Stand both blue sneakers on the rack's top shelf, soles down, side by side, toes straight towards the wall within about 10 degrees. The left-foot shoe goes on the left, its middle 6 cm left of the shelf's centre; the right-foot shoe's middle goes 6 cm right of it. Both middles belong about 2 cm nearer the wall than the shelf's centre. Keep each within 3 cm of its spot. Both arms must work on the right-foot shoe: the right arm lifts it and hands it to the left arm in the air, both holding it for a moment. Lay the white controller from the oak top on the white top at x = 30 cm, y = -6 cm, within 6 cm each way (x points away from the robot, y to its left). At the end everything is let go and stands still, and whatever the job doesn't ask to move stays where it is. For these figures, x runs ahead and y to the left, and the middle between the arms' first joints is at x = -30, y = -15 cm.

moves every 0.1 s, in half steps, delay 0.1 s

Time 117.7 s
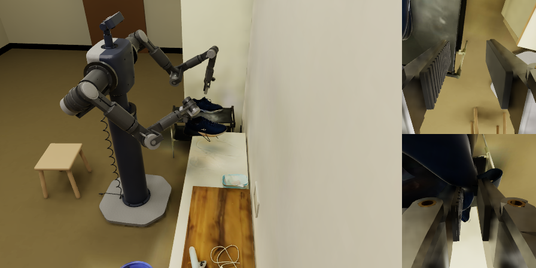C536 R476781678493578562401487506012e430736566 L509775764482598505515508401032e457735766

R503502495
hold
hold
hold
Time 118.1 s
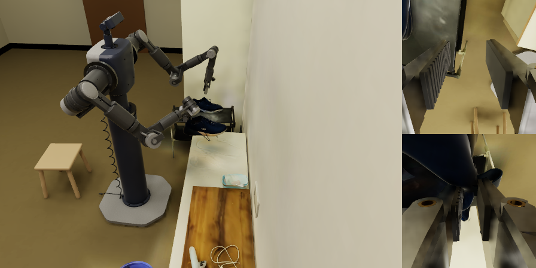C536 R476781677493578562401487505012e430735565 L509775764482598505515508401032e457735766

hold
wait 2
L502502488500500502500e505498493
L503504447499500504500e513496476
L503506395497502506500e519496451
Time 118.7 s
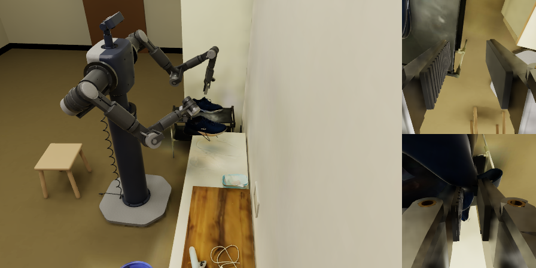C536 R476781678493578562401487505012e430735565 L508776760480598505515508402032e458734763

L499504351497506508500e526492428
L493500321499508508500e530488411
L483490308501510508500e531482401
L470482302503510508500e527476393
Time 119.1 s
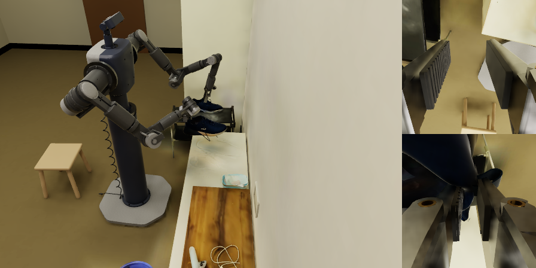C536 R476781678493578562401487505012e430735565 L507776730474597505513509401032e463732750

L462474314505510505500e523470394
L459470338506510501500e517470403
L459470364508508499500e512470413
L464474400508506499500e507474432
